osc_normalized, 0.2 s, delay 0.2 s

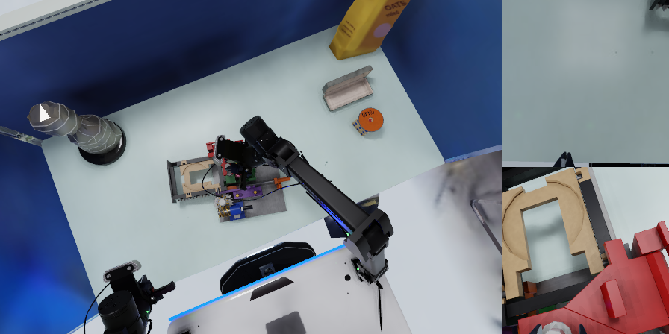R 435 -26 116, 15 64 -75, 86 -46 -22, 21. L 231 273 194, 47 0 -88, -1 -100 0, 0. Camera 284 -35 968, 14 -6 -99, -37 -93 0

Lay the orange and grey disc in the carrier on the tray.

[-0.018, -0.083, 0.098, -0.002, 0.004, -0.001, 0.51, 0.000, 0.000, 0.000, 0.000, 0.000, 0.000, 1.00]
